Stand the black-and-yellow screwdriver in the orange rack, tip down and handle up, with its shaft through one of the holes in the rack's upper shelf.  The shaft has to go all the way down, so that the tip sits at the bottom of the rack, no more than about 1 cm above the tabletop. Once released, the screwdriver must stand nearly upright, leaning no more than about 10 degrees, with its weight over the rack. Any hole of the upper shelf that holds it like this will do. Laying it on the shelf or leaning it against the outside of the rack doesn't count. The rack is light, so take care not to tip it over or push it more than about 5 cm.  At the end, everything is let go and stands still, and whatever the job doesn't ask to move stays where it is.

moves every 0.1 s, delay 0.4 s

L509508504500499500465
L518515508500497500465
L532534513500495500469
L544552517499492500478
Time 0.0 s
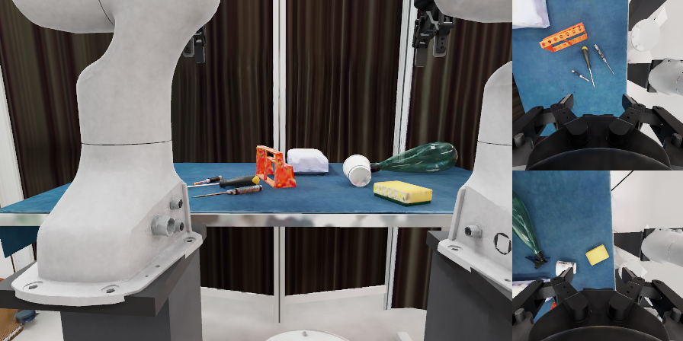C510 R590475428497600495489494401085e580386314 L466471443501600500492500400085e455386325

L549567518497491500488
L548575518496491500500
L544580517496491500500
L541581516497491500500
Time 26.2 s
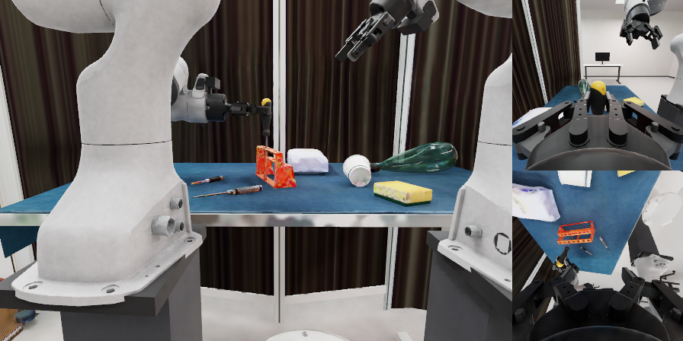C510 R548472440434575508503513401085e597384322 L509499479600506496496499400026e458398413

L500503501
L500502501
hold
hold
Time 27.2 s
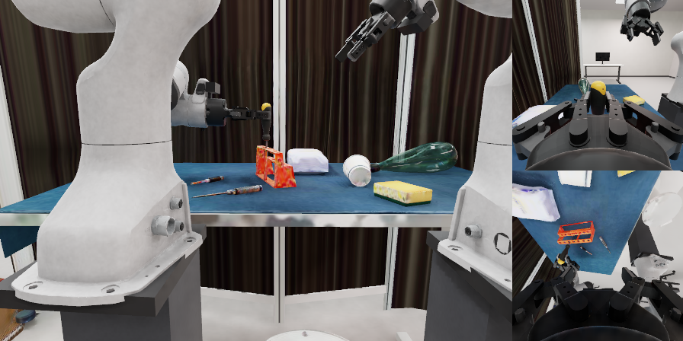C510 R548472440434575508503513401085e597384322 L509501480600506496496500400026e458399415

L494499500500500501540
L489498500500500501532
L476494500499500501523
L465490499499500501513
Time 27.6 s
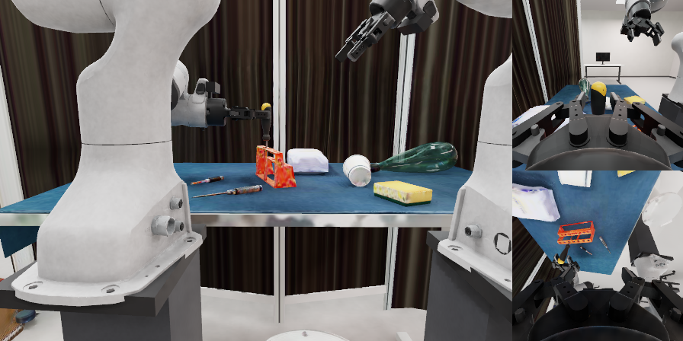C510 R548472440434575508503513401085e597384322 L509501480600506496496500400053e458399415

L458488498
L456487497
L464489497499502502500
L473490496498502502500
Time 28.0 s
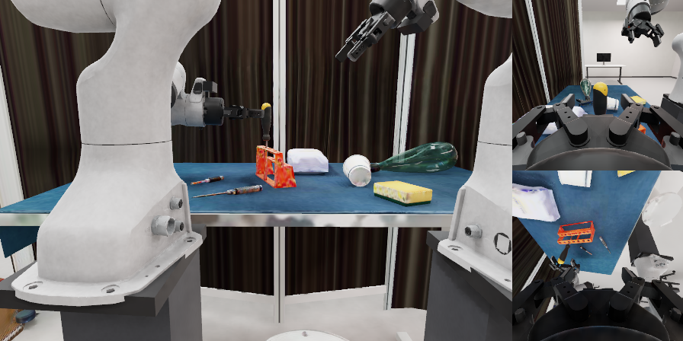C510 R548472440434575508503513401085e597384322 L506500481600505497497500400083e457399414

L485493496498502503500
L494496495497503503500
L498497494497503503500
L500497494497502502500
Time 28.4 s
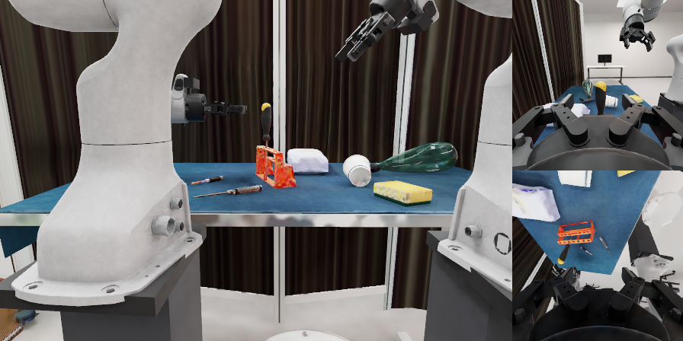C510 R548472440434575508503513401085e597384322 L493497482600504499498502400085e452399414

L499498495497502503500
L499498495497502503500
L499498495497502503500
L499498495497502503500
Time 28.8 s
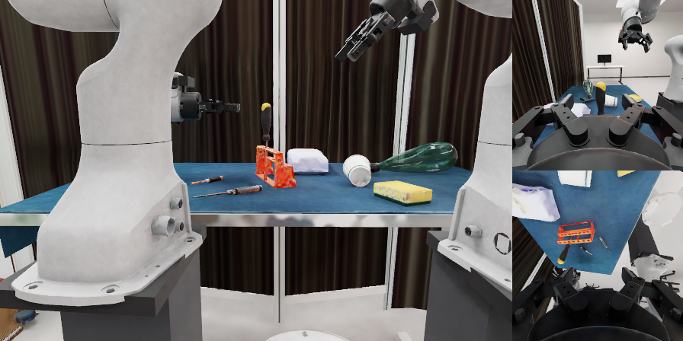C510 R548472440434575508503513401085e597384322 L492496482600504498498502400085e451399414

L499498495497502503500
L499498496497501502500
L500498497
L501498498
L501500498
L501500498
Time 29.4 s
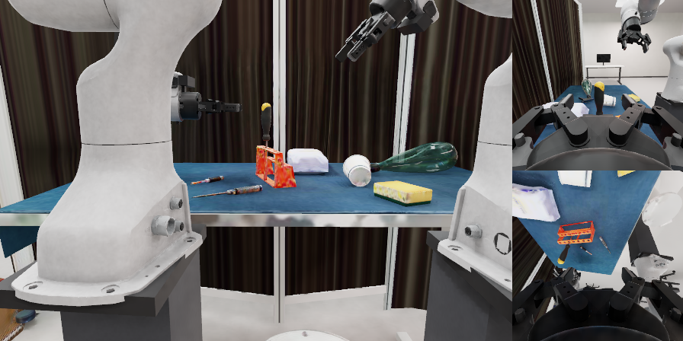C510 R548472440434575508503513401085e597384322 L492496481600505497497500400085e451399414

L501500498
L501500498
L501500498
L501500498
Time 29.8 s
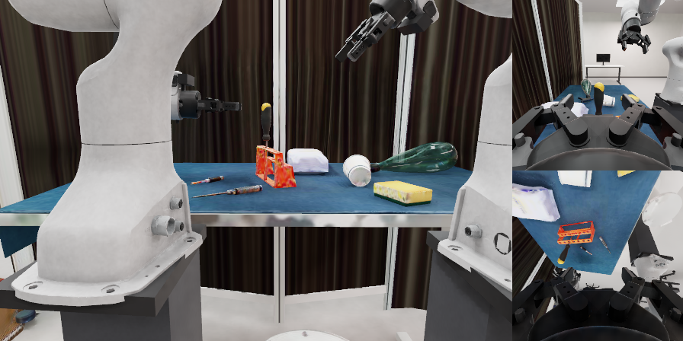C510 R548472440434575508503513401085e597384322 L491496481600505497497499400085e451399413

L501500498
L501500498
L501501498
L501501498
L500501498
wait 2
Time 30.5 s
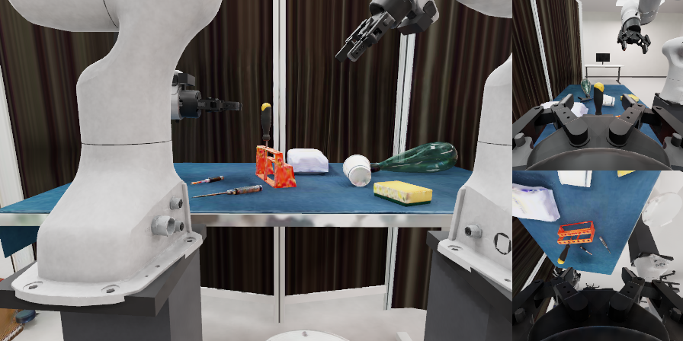C510 R548472440434575508503513401085e597384322 L492496481600506496496499400085e452399413

hold
hold
hold
hold
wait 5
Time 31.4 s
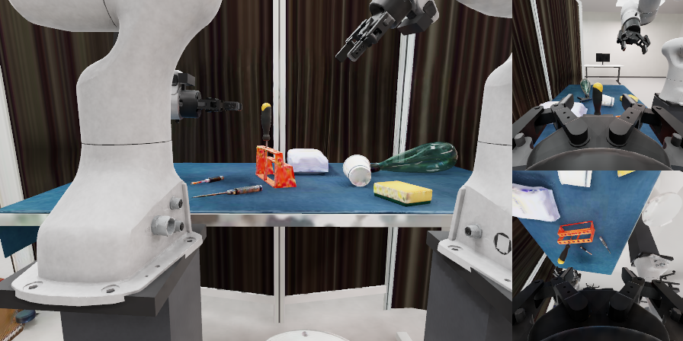C510 R548472440434575508503513401085e597384322 L492496480600506496496499400085e452398413

hold
hold
hold
hold
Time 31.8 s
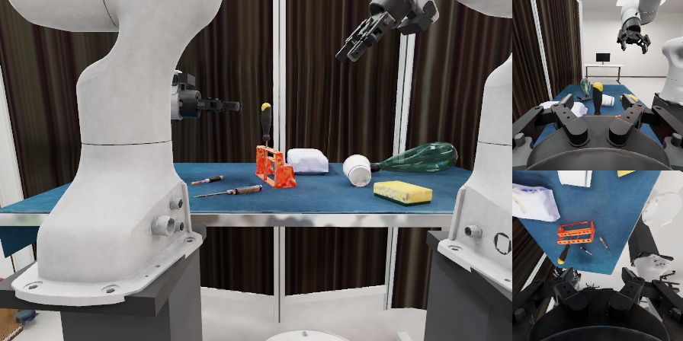C510 R548472440434575508503513401085e597384322 L492496480600506496496499400085e452398413

done
